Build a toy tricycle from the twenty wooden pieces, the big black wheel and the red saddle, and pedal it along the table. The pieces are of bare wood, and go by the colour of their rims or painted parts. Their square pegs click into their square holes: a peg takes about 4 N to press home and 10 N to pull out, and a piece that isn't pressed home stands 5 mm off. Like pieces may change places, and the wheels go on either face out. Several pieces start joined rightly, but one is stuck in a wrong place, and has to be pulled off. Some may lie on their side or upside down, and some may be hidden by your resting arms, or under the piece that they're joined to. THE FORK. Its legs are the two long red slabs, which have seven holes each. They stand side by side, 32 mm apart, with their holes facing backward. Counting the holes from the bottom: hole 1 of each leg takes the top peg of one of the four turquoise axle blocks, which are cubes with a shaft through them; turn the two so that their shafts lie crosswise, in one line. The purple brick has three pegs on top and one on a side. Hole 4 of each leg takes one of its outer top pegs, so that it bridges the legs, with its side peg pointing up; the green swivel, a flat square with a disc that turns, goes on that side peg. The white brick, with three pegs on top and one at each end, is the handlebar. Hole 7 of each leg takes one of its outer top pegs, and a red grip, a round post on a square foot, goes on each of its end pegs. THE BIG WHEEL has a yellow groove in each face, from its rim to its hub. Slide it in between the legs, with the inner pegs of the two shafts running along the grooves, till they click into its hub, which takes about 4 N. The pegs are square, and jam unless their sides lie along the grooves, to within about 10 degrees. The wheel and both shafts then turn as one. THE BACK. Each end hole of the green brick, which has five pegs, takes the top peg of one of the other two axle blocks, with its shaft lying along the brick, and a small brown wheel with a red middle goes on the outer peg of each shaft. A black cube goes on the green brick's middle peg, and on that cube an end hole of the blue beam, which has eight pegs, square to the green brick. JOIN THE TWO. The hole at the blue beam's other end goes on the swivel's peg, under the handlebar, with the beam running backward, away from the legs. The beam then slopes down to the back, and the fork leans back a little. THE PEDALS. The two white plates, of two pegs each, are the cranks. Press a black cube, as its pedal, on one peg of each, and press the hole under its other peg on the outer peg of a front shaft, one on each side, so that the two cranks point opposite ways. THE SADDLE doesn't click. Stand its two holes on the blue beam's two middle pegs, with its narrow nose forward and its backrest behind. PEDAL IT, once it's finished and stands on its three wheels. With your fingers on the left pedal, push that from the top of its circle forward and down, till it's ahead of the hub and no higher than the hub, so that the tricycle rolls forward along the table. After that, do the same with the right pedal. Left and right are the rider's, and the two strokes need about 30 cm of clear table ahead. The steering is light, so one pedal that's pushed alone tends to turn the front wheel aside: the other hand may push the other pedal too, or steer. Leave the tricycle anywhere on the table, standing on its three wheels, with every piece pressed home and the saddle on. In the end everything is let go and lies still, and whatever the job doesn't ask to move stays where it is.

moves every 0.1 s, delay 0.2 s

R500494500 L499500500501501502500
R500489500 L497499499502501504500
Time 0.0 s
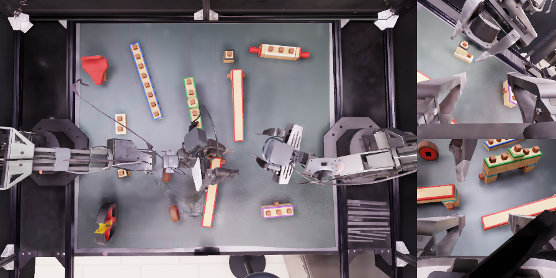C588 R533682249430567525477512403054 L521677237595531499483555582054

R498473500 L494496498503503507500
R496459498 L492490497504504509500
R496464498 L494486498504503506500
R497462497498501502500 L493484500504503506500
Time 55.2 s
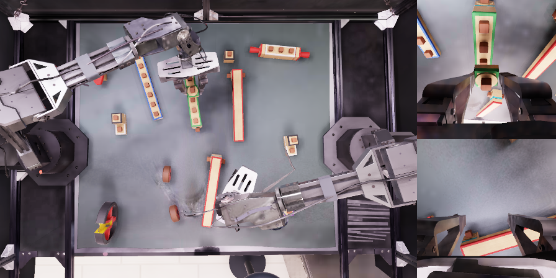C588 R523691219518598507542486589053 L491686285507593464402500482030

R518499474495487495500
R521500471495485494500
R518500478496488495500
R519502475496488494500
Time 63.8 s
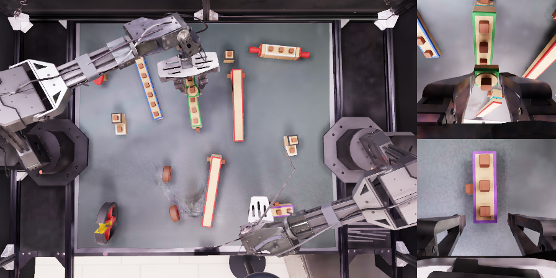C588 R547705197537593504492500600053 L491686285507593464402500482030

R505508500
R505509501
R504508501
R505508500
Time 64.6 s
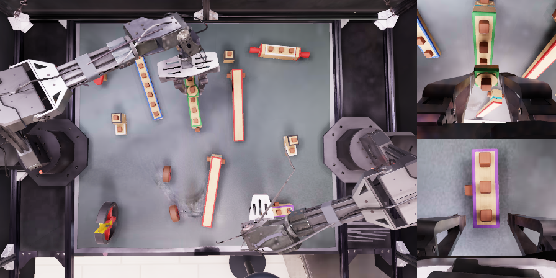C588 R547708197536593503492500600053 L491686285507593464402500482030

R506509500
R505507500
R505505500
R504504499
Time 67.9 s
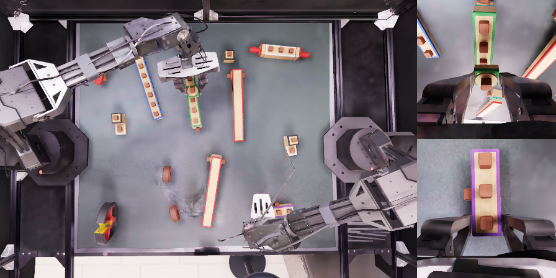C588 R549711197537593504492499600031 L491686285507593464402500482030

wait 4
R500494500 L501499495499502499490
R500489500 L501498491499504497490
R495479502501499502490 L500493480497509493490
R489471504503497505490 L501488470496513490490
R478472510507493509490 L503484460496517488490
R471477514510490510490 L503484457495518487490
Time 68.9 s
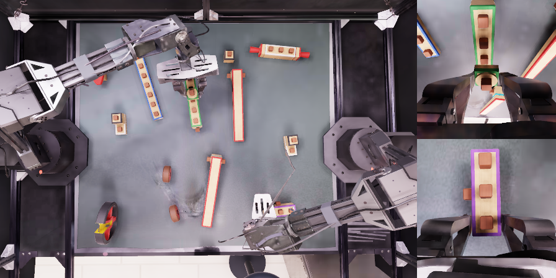C588 R550708198538592506490498599031 L491685282508592461401504488030

R466481518513488512490 L503483457495518486490
R465483520514487512490 L502484458495517486490
R465486520514486512490 L502484458495517486490
R464487520514486512490 L502485457494517487490
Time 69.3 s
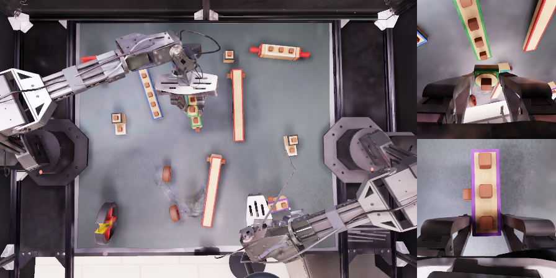C588 R542702203528594519481486597031 L491681271513588454402517506030

R464488521514487512490 L502485457494517487490
R464488521515486512490 L502485457494518487490
R463487521515486512490 L502485458494517487490
R463487520515485512490 L501486460494517487490
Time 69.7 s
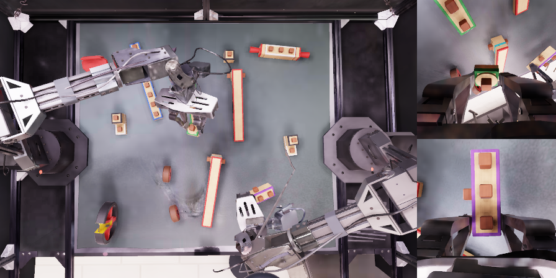C588 R531697210511592538470467589031 L492676257516583446409534524030

R462486520515485512490 L501489468496513490490
R462486520515486512490 L501491476497509493490
R463486521515486512490 L500495486498505496490
R463486520515485512490 L500497492499503498490
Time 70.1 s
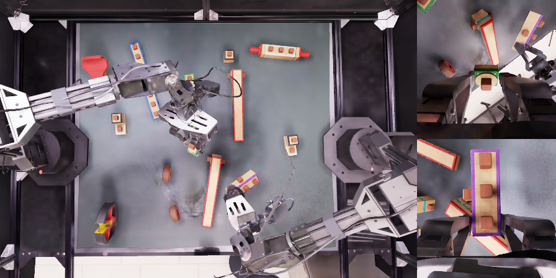C588 R519693218490583555461445574031 L493671244516577438422549539030

R465487521515485511490 L499499495
R468489521514487509490 L500499496
R475491517511490507490 L500498496
R479492516509493506490 L500498496
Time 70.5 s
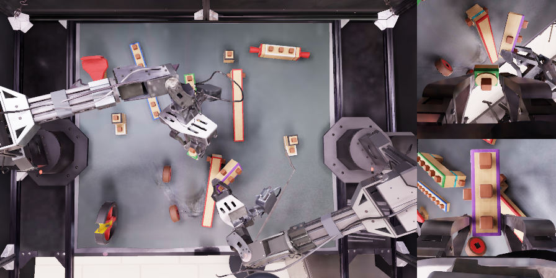C588 R507689223469570564459429557031 L493670243516576437424550541030

R482493515508494506490 L500499496
R484494513507494505490 L500500496
R486495512506495504490 L500498496
R488496511506496503490 L500498496
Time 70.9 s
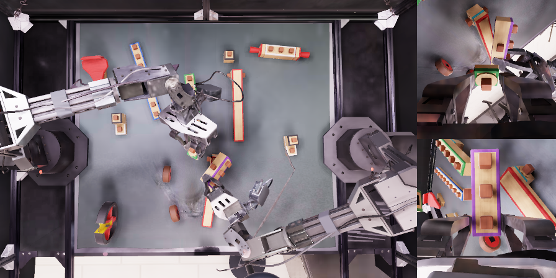C588 R501686227458561567460421547031 L493670243516576437424550541030

R489496509505497503490 L500499496
R490496508504497503490 L500498496
R490496509504496503490 L500499496
R490497510505496503490 L500499496
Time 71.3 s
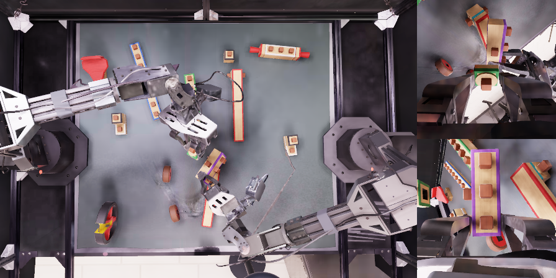C588 R498685229453556568461418541031 L493670243516576437424550541030

R492497508504497502490 L500498496
R495498506 L500499496
R496499505 L500499496
R496498504 L500499496
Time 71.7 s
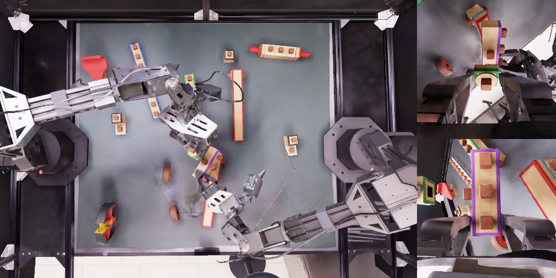C588 R496685230450553568461416537031 L493670243516576437424550541030

R497499505 L500499498
R497499505
R497499505
R497498505
R497498504
R497498504
R497498504
R497498504
R497498504
R497499504
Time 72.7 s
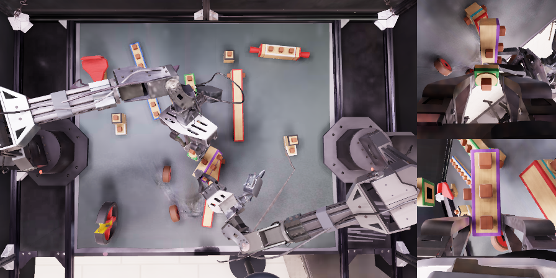C588 R496685230450553568461415537031 L493670242516576437424551541030

R498499503
hold
hold
hold
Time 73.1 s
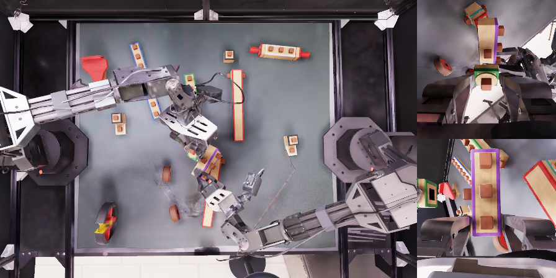C588 R495684231449552569462415536031 L493670242516576437424551541030

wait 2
L500502499
L501503499
L503507498
L504510497500499501490
L504511496
L503513497
L503515497499499503490
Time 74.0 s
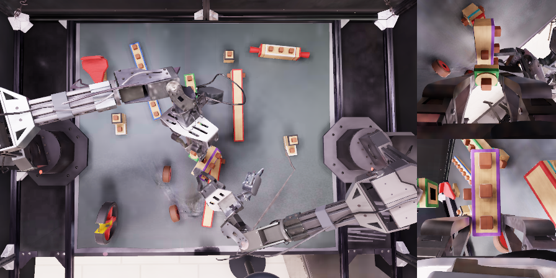C588 R495684231449552569462415536031 L494670241517576437425552542030

L503516497499499503490
L502515497499499503490
L502514498499499503490
L501514498499499503490
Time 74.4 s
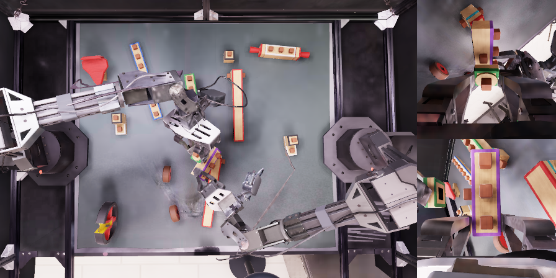C588 R495684231449552569462415536031 L496672240517576437425552541030

L501511499
L500510498
L499509499
L499509500
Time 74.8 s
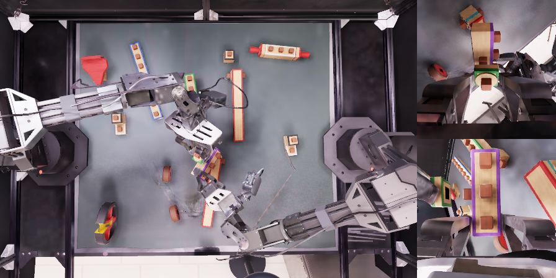C588 R495684231449552569462415536031 L496673239517576437425552541030

L499509500
L499509500
L499510500499499503490
L499509500
L499506501
L499506500
L499506500
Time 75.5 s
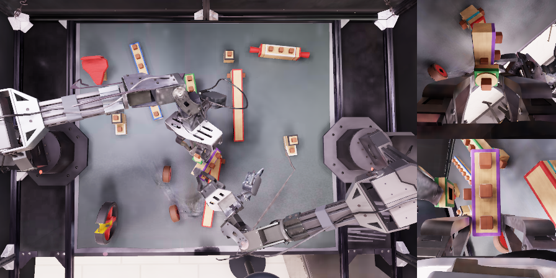C588 R495684231449552569462415536031 L496674239517575437424551541030

L499505500
L499505501
L499505500
L499505500
L499505501
L499505501
L499505501
L499505501
L499505500
L499505501
L500505501
L500504501
L499505500
L499505500
L499504501
L499505501
L499505502
L499505502
L499505502
L498506502
L498505502
L499504502
L500504502
L500504502
L499503502
L500502501
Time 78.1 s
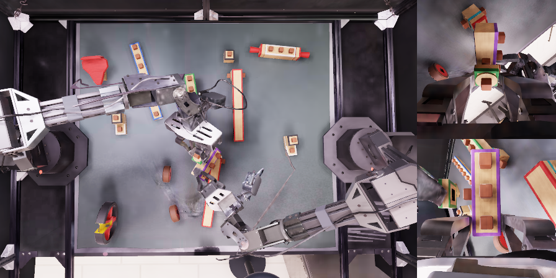C588 R495684231449552569462415536031 L496675239516575436424551540030

L500502502
L500502502
L500502501
L500502502
L500502501
L500502502
L500502501
L500502502
L500502501
L500502502
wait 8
L501499500
L501499499
L502498499
L502498499
L502498499
L502498499
L502497499
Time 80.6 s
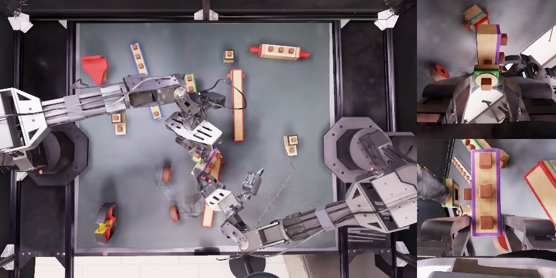C588 R495684231449552569462415536031 L496676239516575436423550540030

L502497499
L502497499
L502497499
L502497499
L502497499
L502497499
L502497499
L502497499
L502497499
L502497499
L502497500
L502497500
L502497499
L502497499
L501498499
L501498499
L502498500
L501498499
hold
L501498499
L501498499
hold
L501501499
L502502498
L502504497
L502505497
L503505497
L502506495
L502506495
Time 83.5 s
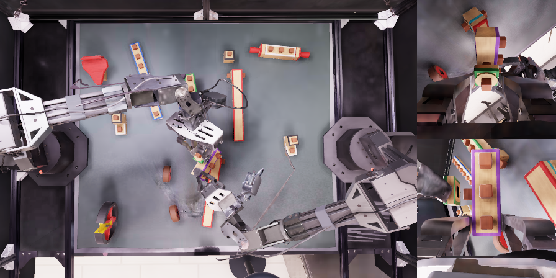C588 R495684231449552569462415536031 L497677239516575436423550540030

L502506494
L501506494
L501506494
L501507493
